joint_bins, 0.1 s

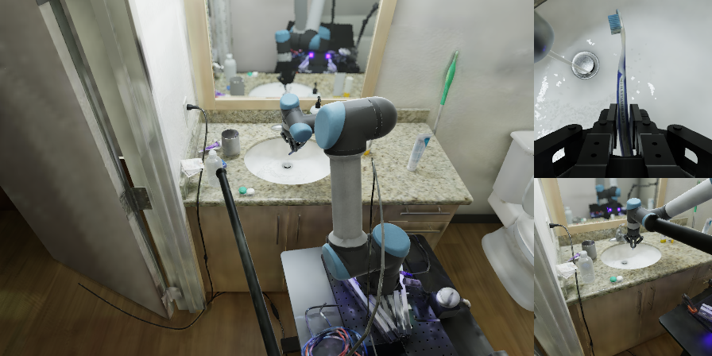R joints -173 -66 101 -135 -102 52, 621 166 48, 20 -18 -96, -72 -70 -2, 11. Camera -574 487 1015, 72 -12 -69, -16 -99 1

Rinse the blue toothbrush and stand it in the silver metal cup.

132 134 121 133 129 131 1
